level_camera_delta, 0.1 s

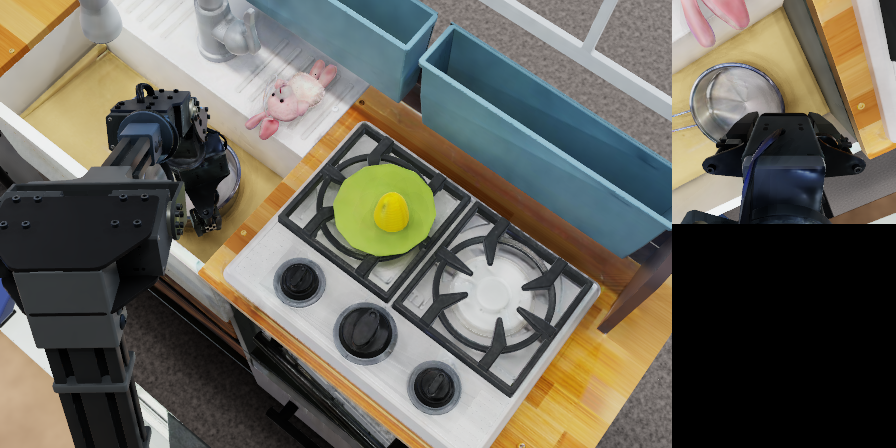R -141 787 344, 0 100 -9, 39 -9 -92, 52. Camera 753, 0 93 38, 100 0 0

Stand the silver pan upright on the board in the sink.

R502453496501499499504
